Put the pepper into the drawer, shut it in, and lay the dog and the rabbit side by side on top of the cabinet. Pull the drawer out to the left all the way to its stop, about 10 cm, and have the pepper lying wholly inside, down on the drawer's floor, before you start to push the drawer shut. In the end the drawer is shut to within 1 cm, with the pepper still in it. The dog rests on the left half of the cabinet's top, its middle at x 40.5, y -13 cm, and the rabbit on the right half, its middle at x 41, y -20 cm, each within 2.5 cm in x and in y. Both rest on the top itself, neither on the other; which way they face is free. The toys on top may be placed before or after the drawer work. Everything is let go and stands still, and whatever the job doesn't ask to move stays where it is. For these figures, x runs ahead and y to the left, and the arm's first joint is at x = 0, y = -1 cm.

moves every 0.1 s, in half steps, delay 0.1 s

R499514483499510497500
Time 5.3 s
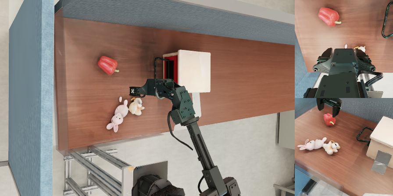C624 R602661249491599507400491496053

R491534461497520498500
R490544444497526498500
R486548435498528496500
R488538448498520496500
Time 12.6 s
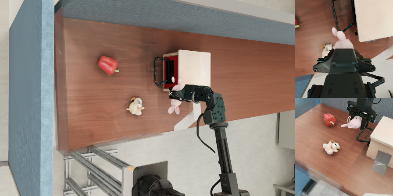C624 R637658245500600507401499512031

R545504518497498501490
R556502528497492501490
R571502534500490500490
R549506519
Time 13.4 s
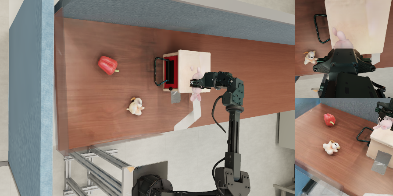C624 R657656256500600507400500500031

R547510519499496502490
R556506528499490502490
R564508530500490500490
R547514515
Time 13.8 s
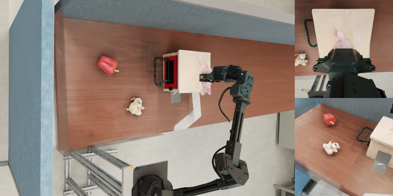C624 R667656261500600507400501494030

R535520512497498501490
R531522514499494502490
R531526514499494502490
R526522507
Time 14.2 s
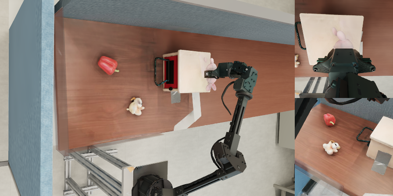C624 R674658265500600507401501490030

R514524504
R506522501
R502522501
R503522499
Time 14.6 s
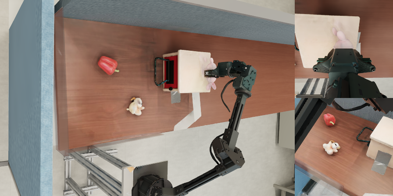C624 R676660265500600506401500490030

R503524502
R502524501
R503522499
R501516498499500502523
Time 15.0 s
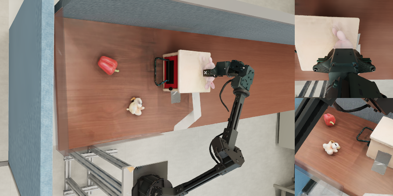C624 R676663266500600507401501490030

R502512501499500502523
R502510501499500502519
R501510498
R501508498
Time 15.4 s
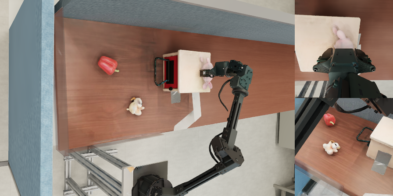C624 R676664266500600506401500490051

R501508498
R501506498
R502504501
hold
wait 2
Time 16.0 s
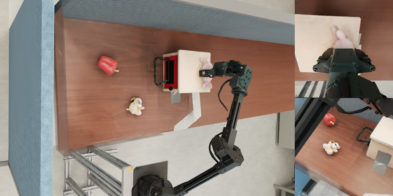C624 R677665265499600505401499490051

hold
R500478500
R500458500
R485434493
R470418488501504498500
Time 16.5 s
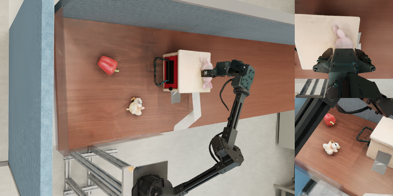C624 R676662265498600504401499490051

R449444480501510498500
R433478475504514498500
R424500474501512498500
R422504473500510500500
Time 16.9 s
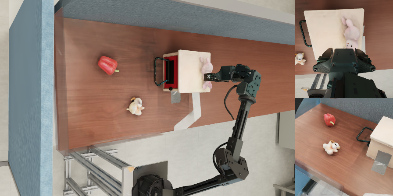C624 R669654260499600505400499499051

R424502474501510498500
R427504474501510498500
R425506473501510498500
R426508471501510498500
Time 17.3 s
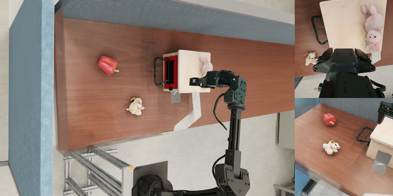C624 R655656255499600505400499508051

R427506474501510498500
R425510473500508500500
R425514473503510499500
R428516472501510498500
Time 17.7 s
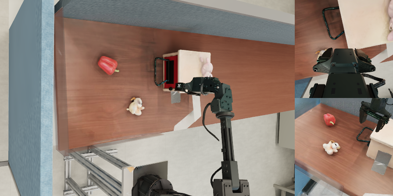C624 R641659249500600505401499517051

R432524472500508500500
R434530473501508498500
R437534473501510498500
R444538477500508500500
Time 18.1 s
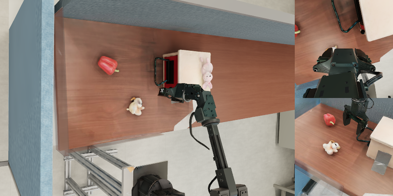C624 R629665244500600506404499526051

R458540481500508500500
R467538484498506499500
R472532488498504499500
R479522492
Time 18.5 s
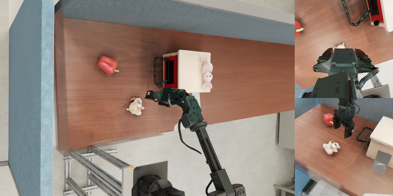C624 R621671242500600508405498532051

R486520492498502499500
R491520495
R494522494498502499500
R494518494498504499500
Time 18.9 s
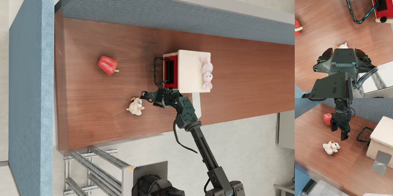C624 R619675241501600508406498534051

R493518496
R492516497501502498500
R493518496
R496512495
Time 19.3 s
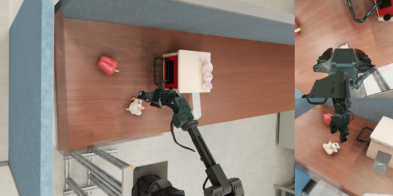C624 R619678241501600508407498536051

R495506497
R497502498
R497502498
hold
R497502498
hold
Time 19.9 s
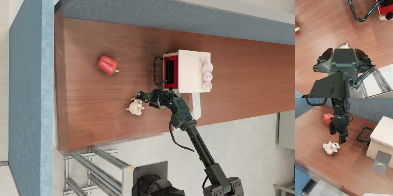C624 R618679240501600508407498536051

hold
hold
hold
R501522498
R501542498
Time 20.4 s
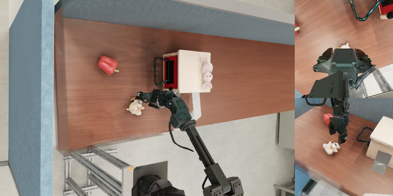C624 R618680240501600508407498536051

R499552494
R499552494
R499534497
R498518499
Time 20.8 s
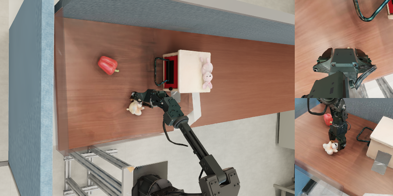C624 R618689240501600508407498536051

R499506502500500500460
R500502500500502500460
R502500501500502500461
R502500501500500500474
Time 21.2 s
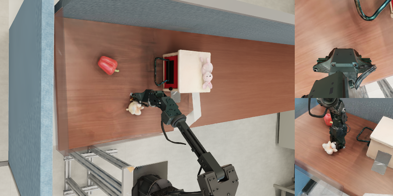C624 R618691240501600507407498537026

R499498502500500500475
R499498502500500500475
hold
R502486501
R500470500
R500448500
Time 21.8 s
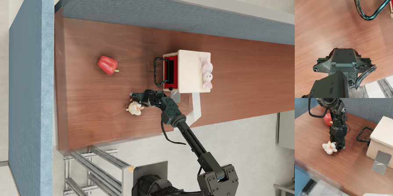C624 R618690239501600506407499537025

R500432504
R500432504
R500440507
R500464507
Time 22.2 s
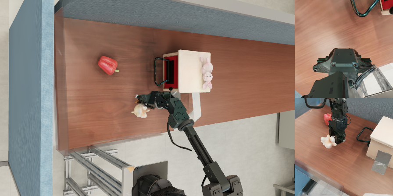C624 R618680238501600504407499537025

R501484506
R501492503
R499494502
R501494503
R501494503
R500494500
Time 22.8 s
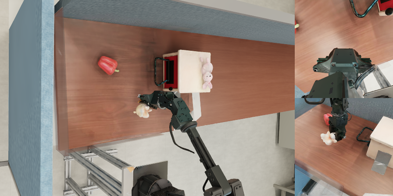C624 R617678239501600505407499537025

hold
hold
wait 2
R513484510500496500490
R524470517500492500490
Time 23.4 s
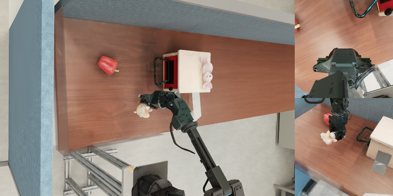C624 R617677239501600505407499537025

R543446536502488501490
R560434547502484501490
R566444550504486500490
R563460543503490499490
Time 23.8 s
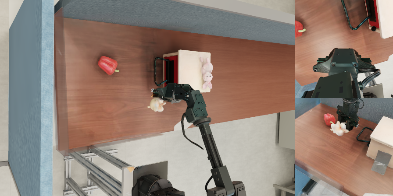C624 R625665246500600506403499526025

R559468541500490500490
R561480542498490499490
R563488543498490499490
R564492544497488501490
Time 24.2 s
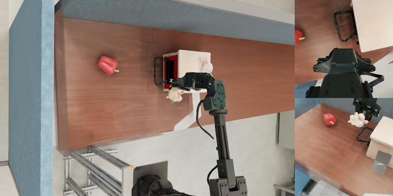C624 R636658255500600507402499517025

R564498544499488502490
R566504545499488502490
R560508540497490501490
R541510525
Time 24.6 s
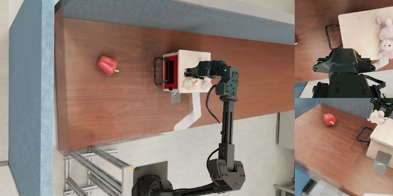C624 R648655264500600507400499508025

R533520518497496501490
R529522518500494500490
R529524518500494500490
R525520513
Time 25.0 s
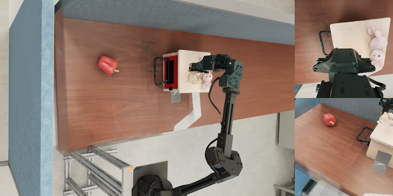C624 R654657268500600507400499504025

R515522507
R509524501
R504524500
R503524502
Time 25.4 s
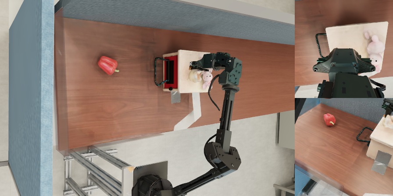C624 R656659270500600507400499503025

R504524500
R504526500
R504522498
R504516498497500501529
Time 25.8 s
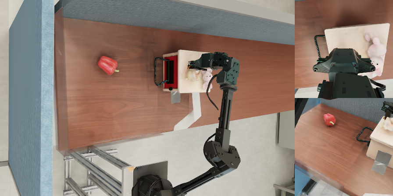C624 R656662270500600508400500503025

R504512498497500501529
R504510500499500502524
R503508499500498500506
R503508499
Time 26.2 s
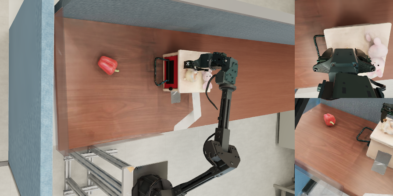C624 R656663270500600507400499503052

R503504499
hold
R501504498
R500502500
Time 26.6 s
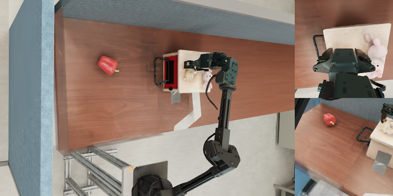C624 R656663270500600507400499503052

hold
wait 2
R500480500
R500456500
R477434495
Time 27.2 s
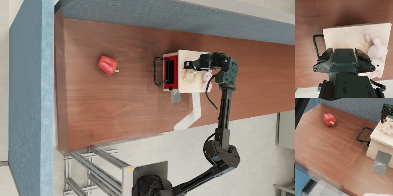C624 R656663270499600506400499503052

R455420493
R434448490500496500500
R421476491503494499500
R413496489502492501500
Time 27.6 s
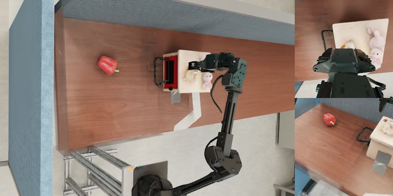C624 R650653268499600506400499503052

R441500492
R446502492
R438514490501498498500
R427520485500494500500
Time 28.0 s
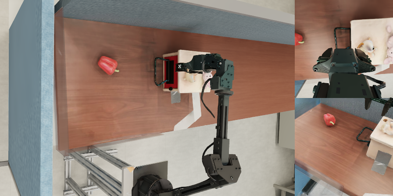C624 R639655266499600505400499500052

R444508491502494501500
R470526495501496498500
R485552498503496499500
R484570495
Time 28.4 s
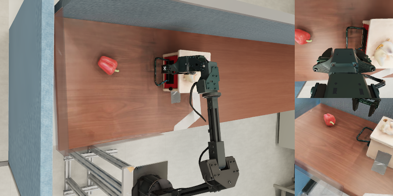C624 R629660266498600507400499496052

R489542495
R493548496497496501500
R493560500
R495568497497496498500
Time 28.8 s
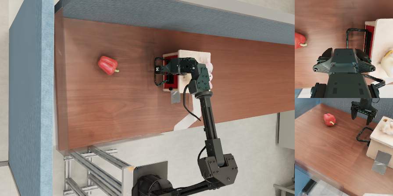C624 R629670266498600509400499496052

R494570494
R492570497
R464550497497498501461
R439528495497498501461
